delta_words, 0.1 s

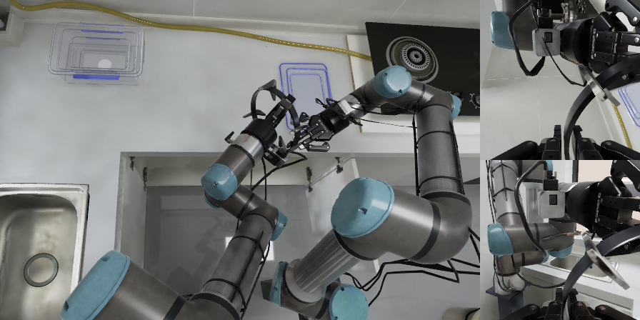R 260 856 324, -82 20 -53, -54 1 84, 9. L 230 770 415, 60 17 78, -15 98 -10, 15. Camera 1151, 13 94 31, 99 -13 0

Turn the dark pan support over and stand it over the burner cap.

R right 0 tipaway 0 close 9 L left 5 up 1 near 2 tipaway 0 open 25
